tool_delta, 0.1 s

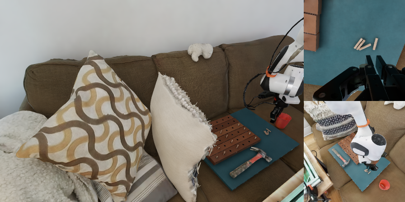R 760 740 830, 4 100 -9, 78 3 63, 13. Camera 880, 3 60 80, 100 -5 0

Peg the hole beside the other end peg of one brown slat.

R487507506501494510499
